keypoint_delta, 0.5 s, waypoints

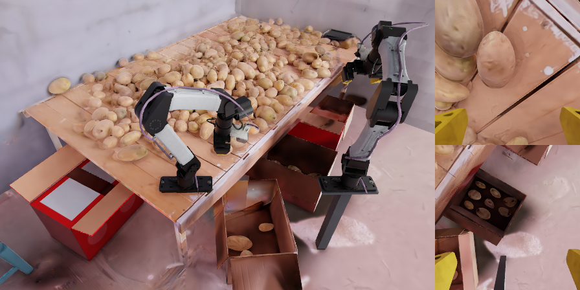R 549 575 1021, 2 90 44, 100 -2 0, 94. L 17 770 884, -6 95 32, -1 32 -95, 75. Camera 1325, 0 66 75, 100 0 0

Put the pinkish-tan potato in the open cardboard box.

R500500500 L491504514506502505517493511
